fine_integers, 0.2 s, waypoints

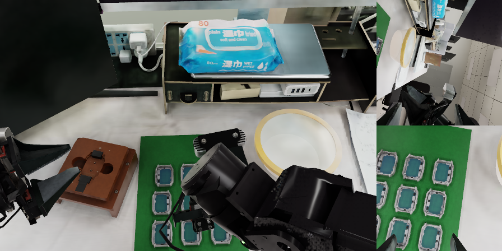R 285 -46 122, 55 8 -83, 16 -99 2, 46. L 323 188 183, 47 -88 -9, 22 1 98, 48. Camera 72 19 604, 59 -3 -80, -5 -100 0
28530,-4606,12203,-29686,-2538,-8949,4554,32282,18760,18323,15692,5622,2197,4782

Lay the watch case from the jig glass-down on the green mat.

27936,-5111,12776,-29412,-2851,-9295,4510,32297,18755,18333,15693,5611,2207,4826
